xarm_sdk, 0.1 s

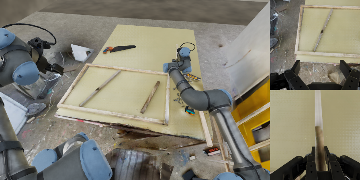R 1046 -302 57, 59 -4 -80, -6 -100 0, 23. L 372 458 428, 49 0 -87, 0 -100 0, 87. Camera -177 -31 935, 68 8 -72, 12 -99 0
right.set_servo_cartesian([1046.0, -301.7, 57.2, 179.8, -36.6, -3.2])
right.set_gripper_position(220)
left.set_servo_cartesian([371.5, 457.8, 427.8, -179.7, -29.3, -0.3])
left.set_gripper_position(845)

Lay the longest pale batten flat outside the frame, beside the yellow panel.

right.set_servo_cartesian([1044.7, -300.9, 52.2, 179.7, -36.3, -3.2])
right.set_gripper_position(1)
